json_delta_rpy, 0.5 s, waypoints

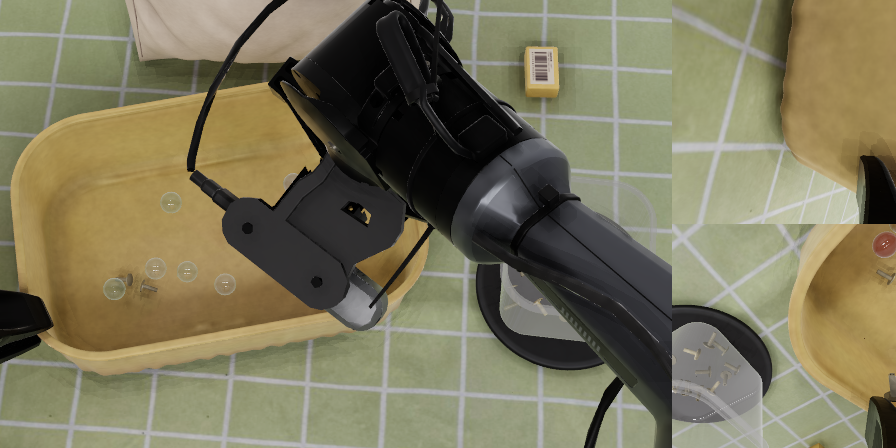R 379 -28 100, 23 -8 -97, 60 80 8, 6. L 299 186 65, 40 -71 -58, 28 -50 82, 13. Camera 14 -15 865, 40 2 -91, 4 -100 -1

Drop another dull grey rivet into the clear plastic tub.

{"right": {"position": {"x": -12.2, "y": -62.4, "z": -1.0}, "rotation": {"roll": 5.6, "pitch": 5.0, "yaw": -21.0}, "grip": 0.02}, "left": {"position": {"x": -0.1, "y": 0.1, "z": -0.1}, "rotation": {"roll": 0.0, "pitch": 0.0, "yaw": 0.1}, "grip": 0.12}}
